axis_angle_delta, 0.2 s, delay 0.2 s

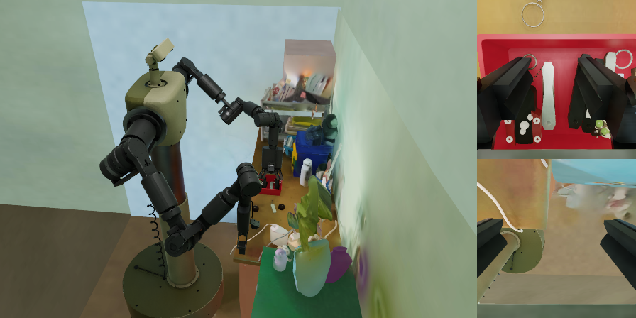R 394 -409 111, -2 2 -100, 0 -100 -2, 78. L 485 35 31, -1 -23 -97, -100 3 0, 42. Camera 472 -1314 1110, -9 82 -56, 99 10 0

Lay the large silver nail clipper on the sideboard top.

left position: 0.8 0.2 -0.8; rotation: -0.60 -0.80 0.10 0.1; gripper: 2.4
